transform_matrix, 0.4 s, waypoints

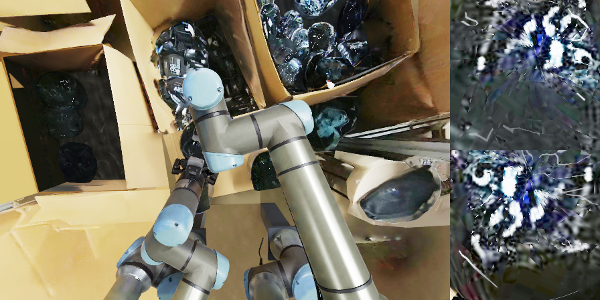R 549 92 444, -16 3 -99, 30 95 -2, 88. L 409 136 445, 29 -9 -95, -30 -95 0, 88. Camera 530 49 1089, -13 -1 -99, -3 -100 1
right matrix: -0.941 0.298 -0.161 0.549 0.297 0.954 0.031 0.092 0.163 -0.018 -0.986 0.444; gripper: 0.088
left matrix: 0.908 -0.302 0.290 0.409 -0.288 -0.953 -0.090 0.136 0.304 -0.002 -0.953 0.445; gripper: 0.088

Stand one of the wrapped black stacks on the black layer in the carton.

right matrix: -0.923 0.350 -0.162 0.547 0.348 0.937 0.039 0.092 0.165 -0.020 -0.986 0.446
left matrix: 0.890 -0.348 0.293 0.413 -0.333 -0.937 -0.103 0.142 0.311 -0.006 -0.950 0.447
